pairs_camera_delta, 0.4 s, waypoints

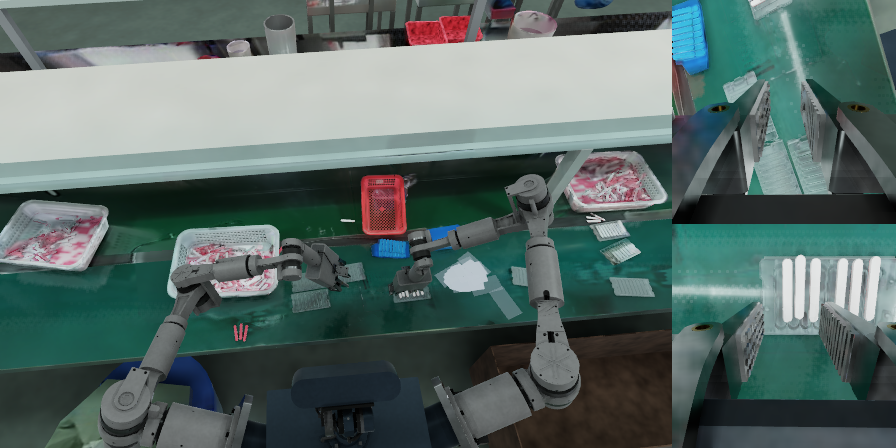R 220 220 1348, -1 36 93, 99 -11 5, 38. L 26 170 1248, 41 37 83, -17 93 -33, 21. Camera 1295, -1 -56 -83

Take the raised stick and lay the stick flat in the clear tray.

R: position x=+8 y=-10 z=-18 rotation rx=-6.6 ry=+0.8 rz=-0.1 grip=+24 | L: position x=+0 y=+0 z=+0 grip=+1
